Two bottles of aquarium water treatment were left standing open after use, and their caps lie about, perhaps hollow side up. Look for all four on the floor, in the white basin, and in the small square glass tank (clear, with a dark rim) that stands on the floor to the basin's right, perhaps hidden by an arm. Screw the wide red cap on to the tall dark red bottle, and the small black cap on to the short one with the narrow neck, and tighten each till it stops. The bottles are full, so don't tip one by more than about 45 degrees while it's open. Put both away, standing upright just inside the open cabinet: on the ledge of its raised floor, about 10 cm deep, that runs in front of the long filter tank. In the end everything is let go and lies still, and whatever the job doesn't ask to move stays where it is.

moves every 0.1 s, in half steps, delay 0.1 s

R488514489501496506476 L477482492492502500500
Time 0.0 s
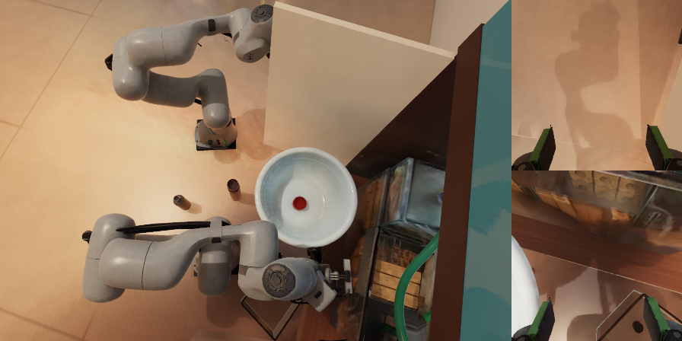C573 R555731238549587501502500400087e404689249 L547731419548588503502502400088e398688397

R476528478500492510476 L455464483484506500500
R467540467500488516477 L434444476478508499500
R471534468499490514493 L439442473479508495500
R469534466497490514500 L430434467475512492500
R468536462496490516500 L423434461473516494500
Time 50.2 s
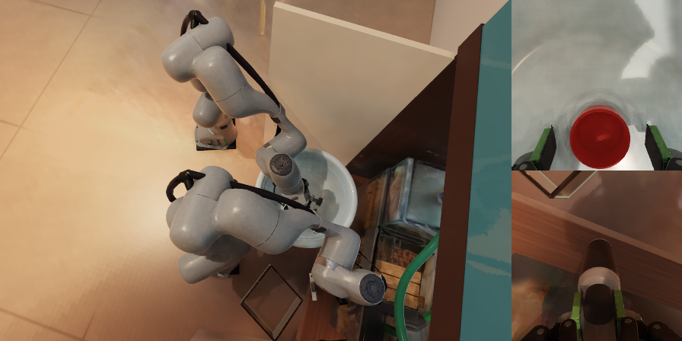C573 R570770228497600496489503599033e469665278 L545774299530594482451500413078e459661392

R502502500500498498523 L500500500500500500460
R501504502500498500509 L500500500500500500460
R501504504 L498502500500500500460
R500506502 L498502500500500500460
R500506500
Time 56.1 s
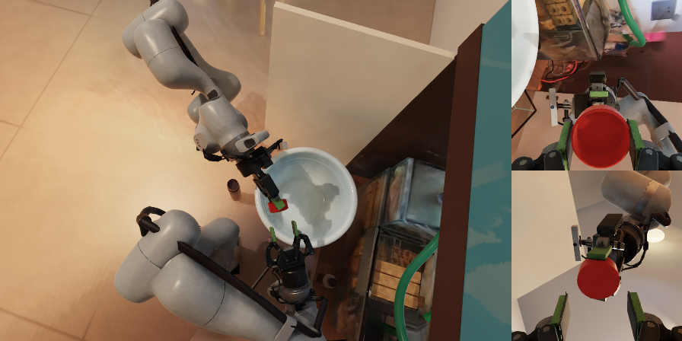C573 R519695272477470593404493474059e445663250 L518691283556530423515405474054e421672421

hold
L499502494
L499502494
L501502494
L501502494
L501502494
L501502494
L501500494
L503500495
L503498495
L503498495
L503498497
L503498497
L503498497
L503498497
R496496507500502500528 L502502482
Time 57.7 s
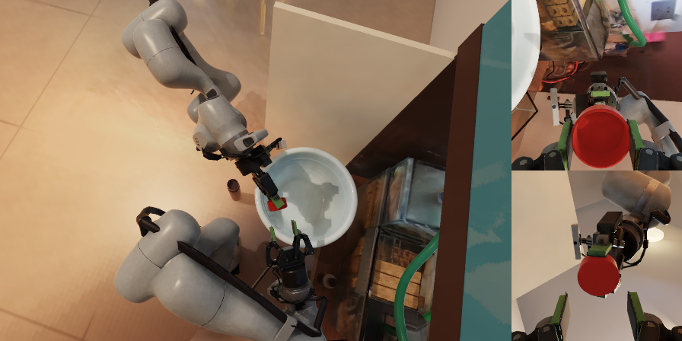C573 R518695272477470592404493473059e445663250 L517691284556530423515405473054e420672422

R491492512502502500528 L503504470500502502490
R488492516501502502527 L502504466
R484490517500500502514 L502504466
R479488518 L504502468
R477486517 L502502474
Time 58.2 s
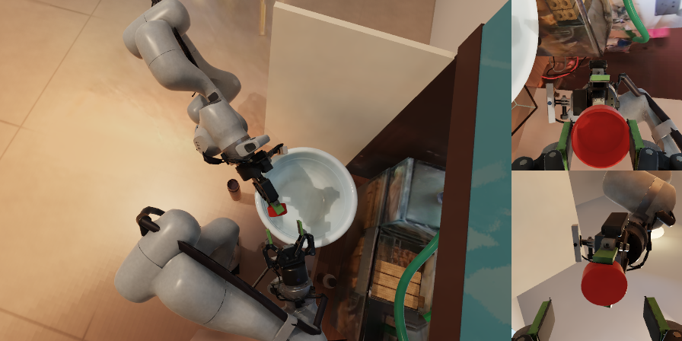C573 R519695274477468592404493473087e445663250 L517693279554532422516405473054e423670419

R477486517 L503500478
R478486515 L504498482
R478486513 L504498484
R480486514 L504498484
R483490512496502501500 L505498489
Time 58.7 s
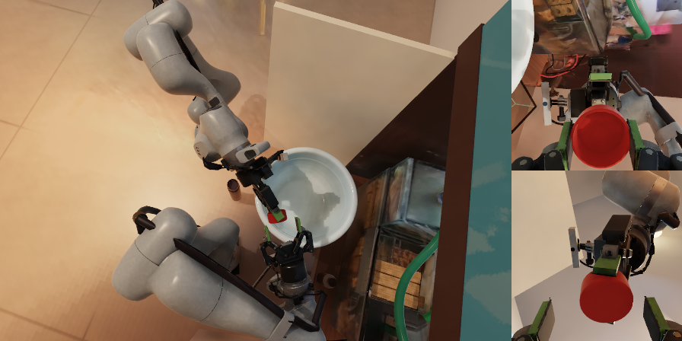C573 R517694275476467591404493473087e443664251 L517693275554532422516405472054e425669416

R483492510496502501500 L504498493
R486494509495504503500 L503496497
R488494507495504503500 L502496499
R488494505493504502500 L502494500
R490494506493504502500 L502496500
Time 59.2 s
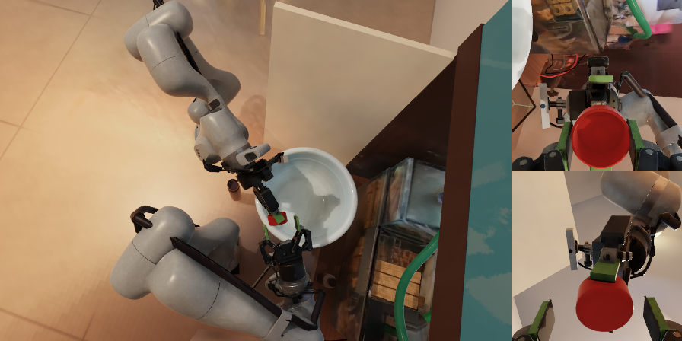C573 R516693276476467591404493472087e441664252 L517694274554532422516405472054e426668414

R490496506494504501500
R495498505
R497502503
hold
R504502501
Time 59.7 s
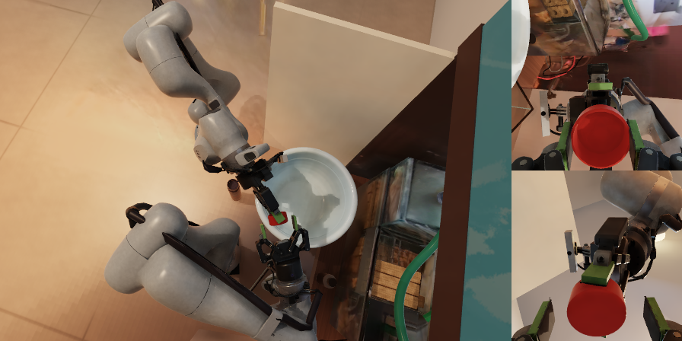C573 R514692277478470593404492474087e437666254 L517693274555531422515405473054e425668414

R504502499
R505500497
R505500497
R505500497
R505500497
R505500497
R505500497
R505500497
R505500497
R503500497
hold
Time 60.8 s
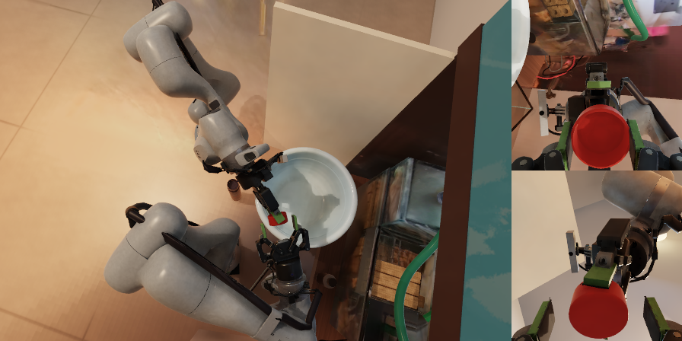C573 R515692277478470593404492475087e437666254 L517693274555531422515405473054e425668414

hold
hold
hold
hold
hold
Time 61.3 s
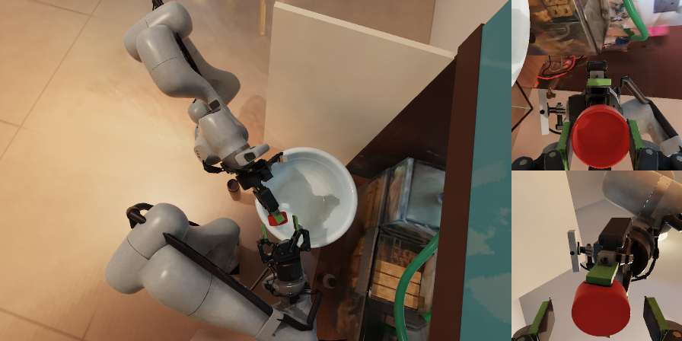C573 R515692277478470593404492475087e437666254 L517693274555531422515405473054e425668414

R498500501500498498460
R498500500502498499460
R498500500502498500460
R498502500500500500460
R500502500500500500460
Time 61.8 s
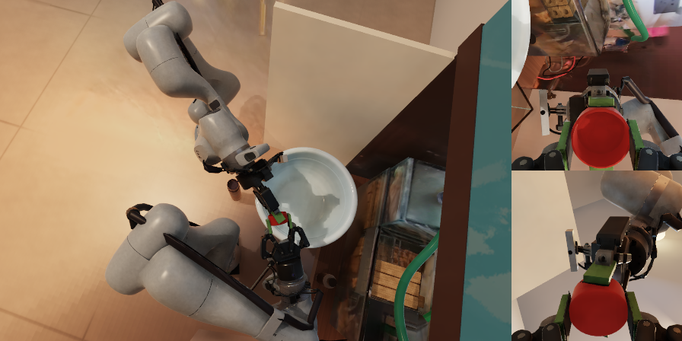C573 R515692277477469592404492474054e438665254 L518693274555531422515405473054e425668414

R498502500500500500460
R498502500500500500460
hold
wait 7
L498498500500500500534
L498498500500500500534
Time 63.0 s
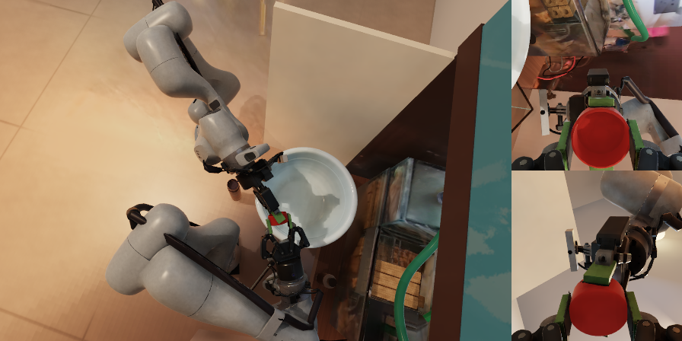C573 R515692277477469592404492474054e438665254 L518693274555531422515405473054e425668414

L498498500500500500534
L498498500500500500525
L498498500500500500513
hold
hold
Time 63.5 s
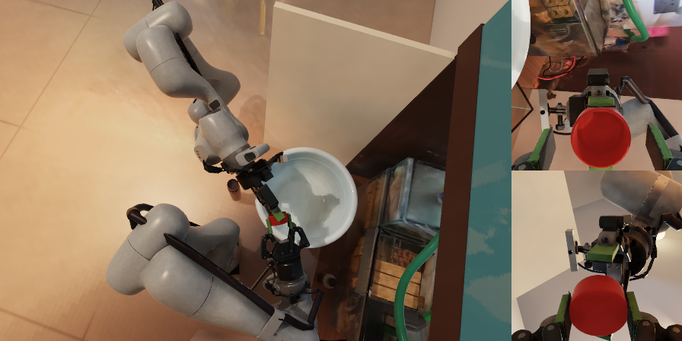C573 R515692277477469592404492474054e438665254 L517693274555531422515405473088e425669414

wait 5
R506508477 L487490521
R511514453 L474482541
R506510458497496485490 L456500557508502508500
R501500471492492471490 L446524571515506514500
R501494486492490473490 L459528566514504511500
R495486503487486468490 L467540562516502512500
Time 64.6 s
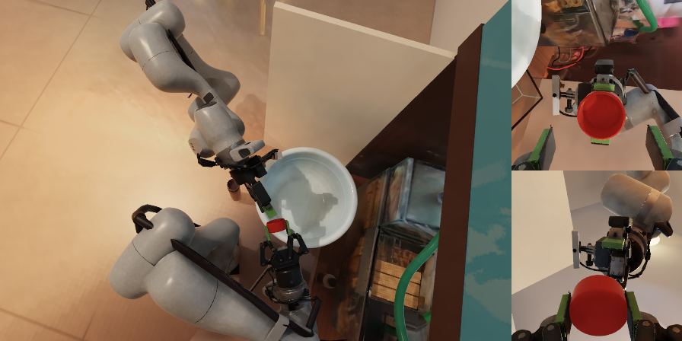C573 R514695272475472593404499474054e441664251 L511693277551537422519407468088e418673419

R489482512483484461490 L471554551519502515500
R485476519478482454490 L471566543523502518500
R483472521477482449490 L472566541524500518500
R478468524476482447490 L470566538525498514500
R474468525474482444490 L470564538528498513500
